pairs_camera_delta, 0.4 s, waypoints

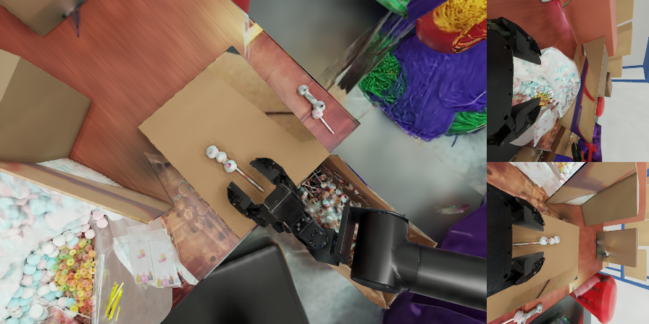R -2 28 712, -60 -50 63, 69 -71 9, 56. L -541 392 513, -1 -79 61, 100 4 6, 82. Camera 841, 8 -5 -100

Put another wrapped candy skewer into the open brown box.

R: position x=-8 y=-4 z=+0 rotation rx=-0.1 ry=+0.2 rz=-0.2 grip=-1
